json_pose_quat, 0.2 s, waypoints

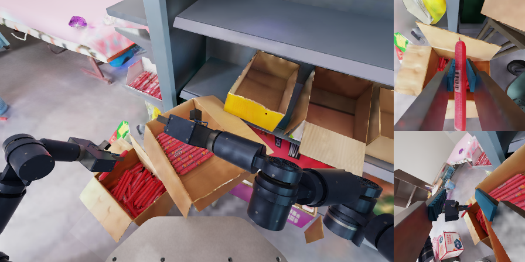R 478 75 673, 61 72 -33, 30 -60 -74, 47. L 504 297 427, 37 -40 -84, -58 -80 12, 16. Base. Camera 154 -1 1063, 60 0 -80, 0 -100 0
{"right": {"position": [0.478, 0.075, 0.673], "rotation": [0.448, -0.815, 0.017, -0.367], "gripper": 0.047}, "left": {"position": [0.504, 0.297, 0.427], "rotation": [0.142, 0.918, -0.278, 0.244], "gripper": 0.016}, "base": [0.000, 0.000, 0.000]}

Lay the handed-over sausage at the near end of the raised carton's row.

{"right": {"position": [0.485, 0.083, 0.677], "rotation": [0.467, -0.794, -0.023, -0.389], "gripper": 0.046}, "left": {"position": [0.516, 0.312, 0.478], "rotation": [0.184, 0.903, -0.275, 0.275], "gripper": 0.000}}
